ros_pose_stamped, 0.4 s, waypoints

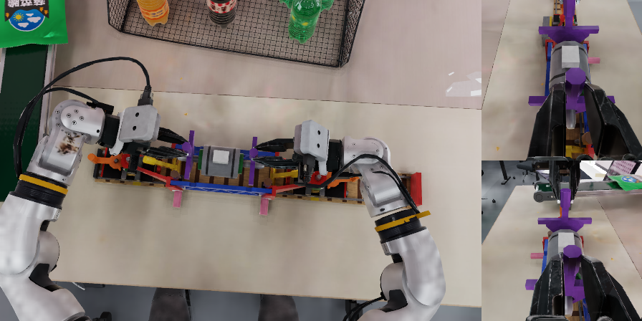R 331 -53 184, 5 96 -26, 100 -6 -2, 14. L 337 74 183, -4 -87 -50, -100 5 0, 14. Camera 139 -29 850, 26 1 -97, 3 -100 0
right_pose: {position: {x: 0.3312, y: -0.0531, z: 0.1838}, orientation: {x: -0.583, y: -0.541, z: -0.436, w: 0.422}}
right_gripper: {position: 0.0135}
left_pose: {position: {x: 0.3370, y: 0.0744, z: 0.1829}, orientation: {x: 0.596, y: -0.628, z: 0.346, w: 0.361}}
left_gripper: {position: 0.0136}

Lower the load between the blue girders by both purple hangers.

right_pose: {position: {x: 0.3303, y: -0.0510, z: 0.1883}, orientation: {x: -0.575, y: -0.546, z: -0.438, w: 0.423}}
right_gripper: {position: 0.0000}
left_pose: {position: {x: 0.3376, y: 0.0749, z: 0.1834}, orientation: {x: 0.597, y: -0.627, z: 0.347, w: 0.361}}
left_gripper: {position: 0.0000}
